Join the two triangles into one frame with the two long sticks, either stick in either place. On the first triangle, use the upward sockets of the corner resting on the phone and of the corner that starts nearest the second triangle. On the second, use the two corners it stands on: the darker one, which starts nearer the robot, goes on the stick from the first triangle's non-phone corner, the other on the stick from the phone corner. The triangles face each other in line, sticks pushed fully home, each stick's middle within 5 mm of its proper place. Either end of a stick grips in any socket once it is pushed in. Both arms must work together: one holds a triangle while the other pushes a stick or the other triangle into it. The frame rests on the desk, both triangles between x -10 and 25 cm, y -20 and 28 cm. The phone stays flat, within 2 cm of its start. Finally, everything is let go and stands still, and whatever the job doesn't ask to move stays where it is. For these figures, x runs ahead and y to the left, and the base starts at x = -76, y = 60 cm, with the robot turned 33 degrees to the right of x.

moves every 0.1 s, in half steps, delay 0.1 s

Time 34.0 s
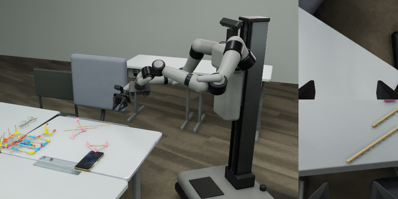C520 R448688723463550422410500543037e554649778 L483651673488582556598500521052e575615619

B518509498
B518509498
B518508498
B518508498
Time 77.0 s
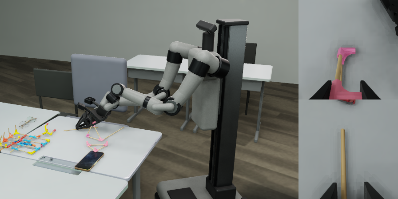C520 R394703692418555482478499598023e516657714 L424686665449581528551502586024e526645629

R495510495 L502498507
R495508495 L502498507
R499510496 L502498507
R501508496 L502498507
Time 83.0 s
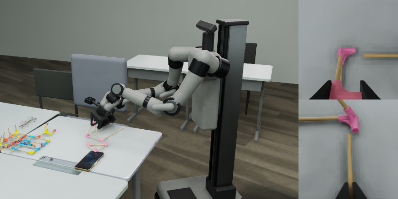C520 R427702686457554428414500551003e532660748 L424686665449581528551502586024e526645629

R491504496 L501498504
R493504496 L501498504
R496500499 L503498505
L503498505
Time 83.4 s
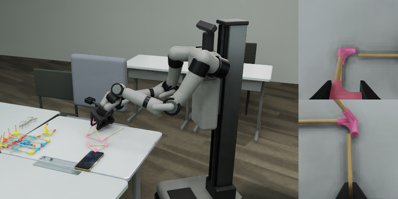C520 R425702685457554428414500551003e531660746 L424686665449581528551502586024e526645629

L501498504
L501498504
L503498505
L501498504
L501498504
L503498505
R496502501 L503498505
R494502500 L501498504
R492500498 L501498504
R495500497 L501498504
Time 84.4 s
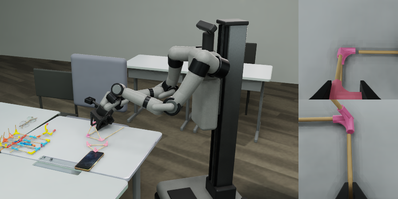C520 R424703686456555428415500552003e530660746 L424686665449581528551502586023e526645629

R497500497 L503498505
L501498504
R501498496 L501498504
R501498496 L501498504
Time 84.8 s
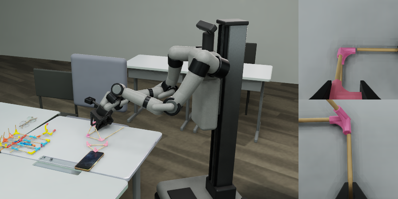C520 R424703686456554428415500552003e530659745 L424686665449581528551502586023e526645629

R503498497 L503498505
L501498504
L501498504
L501498504
R499500498 L501498504
R499500496 L503498505
R498500493 L501498504
R497500495 L501498504
R495500495 L501498504
R498502493 L501498504
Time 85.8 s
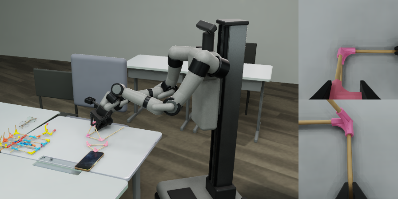C520 R423704684457554428414500552003e529659745 L424686665449581528551502586023e526645629

R499500496 L501498504
L501498504
L501498504
L501498504
L501498504
L503498505
L503498505
L501498504
R498500493 L501498504
R495500486 L501498504
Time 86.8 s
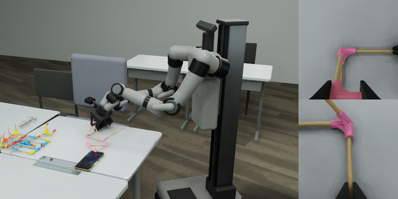C520 R423704684457554428414500551003e529659744 L424686665449581528551502586023e526645629

R495500486 L501498504
R493498488 L501498504
R493498486 L503498505
R495500486 L502498507
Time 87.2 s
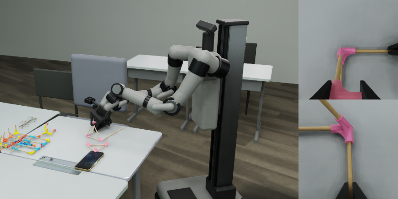C520 R422704682457554428414500552003e527659743 L424686665449582528551502586023e526645629

R496500493 L503498511
R497500495 L505498514
L505498514
L504498515
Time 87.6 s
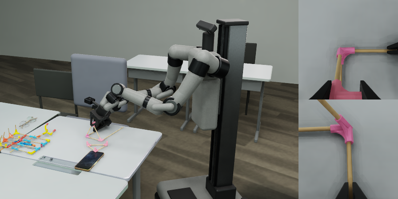C520 R421704681457554428414500551003e527659742 L423686664449582527550503586023e526645629

L504498515
L504498515
L504498515
L504498515
R502500500 L504498515
R503502503 L504498515
R503500505 L504498515
R504500509 L504498515
R504500509500502500515 L504498515
R502500507500502500515 L505498514
R499498506500502500512 L505498514
R499496506 L503498511
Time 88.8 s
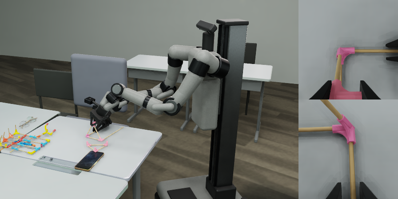C520 R422704681456554428414500552016e527659742 L424686665449582528551502586023e526645629

R499496506 L503498511
R498496508 L502498509
R496498507 L502498509
R499498504 L502498509
L502498509
R501490504 L502498509
R502484507 L502498509
R501472515 L502498509
R496464526 L502498509
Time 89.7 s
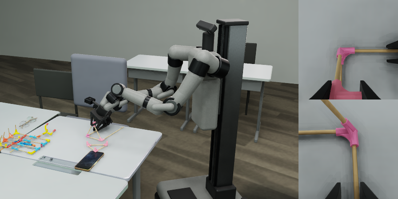C520 R423702682457554428414500551016e528659744 L424686665449582528551502586023e526645629

R473470541 L502488509
R455480549 L502476507
R462490538 L501476506
R457482533 L496454499496504507490
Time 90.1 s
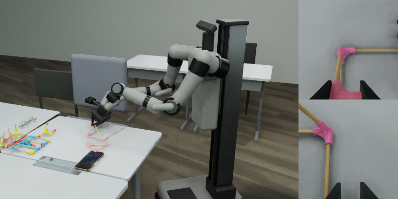C520 R418699690457555429415501552016e525656745 L425686666451582529551500586023e526645629

R450488535 L494432492491504512490
R454492536 L492432492488504514490
R461486525 L487414486482506522490
R467488517 L494406482474508529490
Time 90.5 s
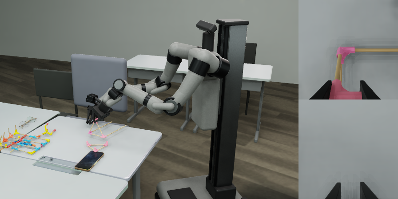C520 R410698697457555429415501552016e519652744 L427680666451583527554505584023e527644626

R478492513 L490426481480504524490
R491492504 L487428476480504524490
R497494495 L494420476472508528490
R499496496 L496406474469510536490
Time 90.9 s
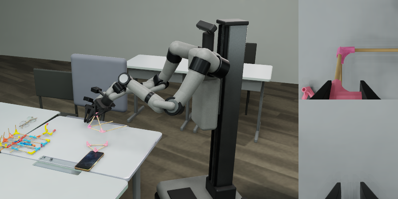C520 R407698700456555429415501553016e517650743 L429671664443580520558521579023e528642621

R499494496 L494402474469508536490
R499496498 L497412472469508534490e500456451
R499496498 L498414475469510534490e502454449
R513494489 L498416477469512534490
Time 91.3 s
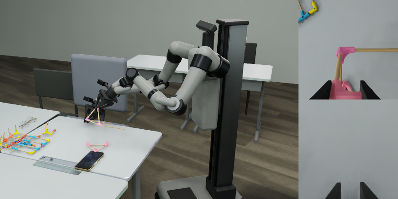C520 R407698699457555428415501552016e517650743 L431659660431572509557546568023e529638612

R526494478498504501500 L497418481468512537490
R545498466496508501500 L496428484473510535490
R560510465492512498500 L497436487478508530490
R562512464492510498500 L497440489479508526490
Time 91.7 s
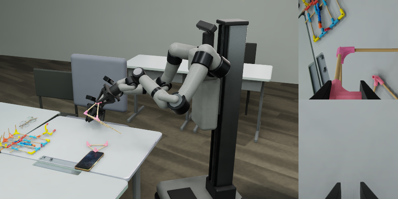C520 R412694693453552428416499554016e522654744 L433652656421561502552566554023e531632605

R561508461494510499506 L498442493479510528490
R561504461494512499506 L496444493478510530490
R560502459492510498500 L498450493481510528490
R561508460493510496500 L499452496481510526490
